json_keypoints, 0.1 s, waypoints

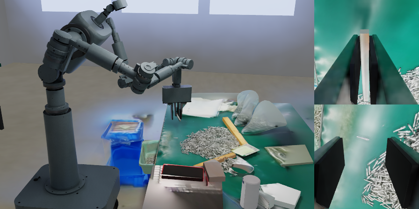R 503 -64 126, 0 0 -100, 97 25 0, 40. L 500 103 76, 7 -29 -95, 97 24 -1, 7. Camera 570 -1776 821, -9 93 -34, 99 10 0
{"right": {"points": [503.7, -64.0, 246.5, 474.4, -71.3, 126.5, 532.3, -56.1, 126.4]}, "left": {"points": [492.1, 137.9, 190.4, 513.0, 106.2, 75.8, 486.8, 99.8, 76.0]}}

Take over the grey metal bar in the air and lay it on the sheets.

{"right": {"points": [503.0, -97.0, 250.3, 473.8, -103.0, 130.5, 530.2, -88.9, 130.1]}, "left": {"points": [514.3, 195.5, 189.0, 532.4, 163.7, 74.3, 513.0, 158.8, 74.3]}}
